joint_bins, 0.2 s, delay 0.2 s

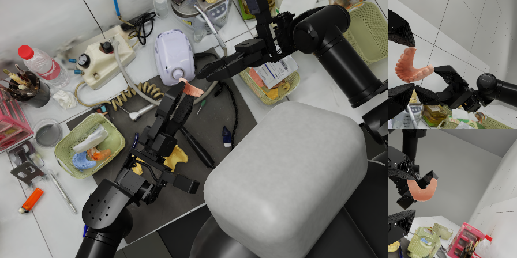R joints -8 -25 5 -91 -45 61 80, 354 -74 230, 0 98 18, 49 15 -86, 53. L joints -1 50 -45 -115 -47 -14 19, 347 -23 252, 50 -86 13, -16 -24 -96, 63. Camera 146 80 1064, 14 -8 -99, -51 -86 0

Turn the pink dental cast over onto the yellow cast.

130 135 125 121 126 133 117 142 128 128 128 128 128 128 128 133
